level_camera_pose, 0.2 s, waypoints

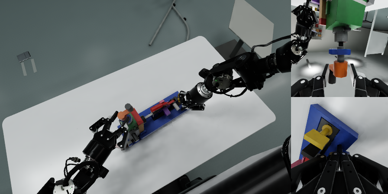R 171 809 349, -35 93 -5, 85 30 -43, 0. L -82 625 234, 51 5 86, -86 13 50, 45. Camera 847, 0 89 45, 100 0 0
R543702337465593495585530457000 L480656309551505586414513550045

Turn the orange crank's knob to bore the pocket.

R543702337465593494585530457000 L479652307548504588413514547046
